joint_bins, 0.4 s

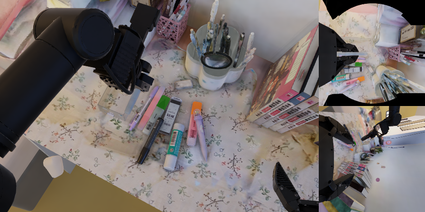R joints 74 -8 -5 -148 -6 -6 1, 269 -238 221, 97 10 -24, 11 -99 3, 108. L joints -72 14 -76 -63 100 70 35, 527 19 79, 22 -15 -96, -57 -82 0, 14. Camera 155 55 833, 37 -9 -92, -22 -97 0

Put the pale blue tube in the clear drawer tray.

128 128 128 128 128 128 128 255 118 125 117 144 102 127 86 21
